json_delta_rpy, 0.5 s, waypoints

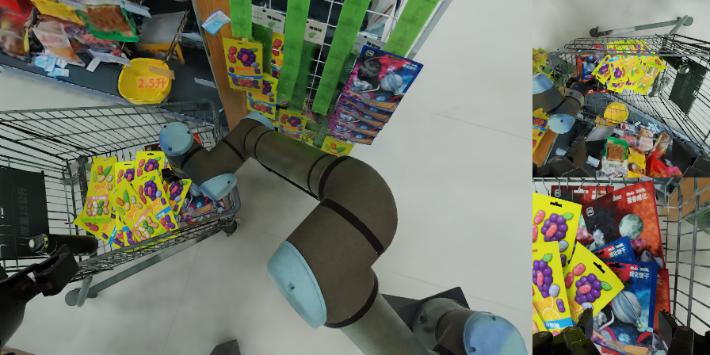R 588 185 624, -1 8 -100, -6 -99 -8, 70. L 371 362 1172, 49 -2 -87, 0 100 -2, 88. Camera 253 59 1717, 24 -8 -97, -31 -95 0

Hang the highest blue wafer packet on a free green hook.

{"right": {"position": {"x": -4.4, "y": -26.1, "z": -46.1}, "rotation": {"roll": -0.4, "pitch": 4.2, "yaw": 0.0}, "grip": 0.46}}
